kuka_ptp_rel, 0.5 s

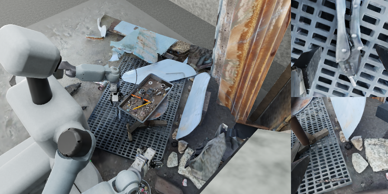R joints -121 70 70 136 28 -29 -29, 303 -329 364, 79 22 -57, 26 -97 -2, 101. L joints 26 -55 29 -65 34 -16 69, 453 216 60, -7 -13 -99, -76 64 -3, 71. Camera -64 -626 1466, 41 43 -80, 74 -67 2

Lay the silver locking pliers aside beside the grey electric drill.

L: PTP_REL {A1 -0.24, A2 -4.05, A3 1.23, A4 8.76, A5 2.16, A6 -3.11, A7 -4.20}
L: GRIP(71.9)
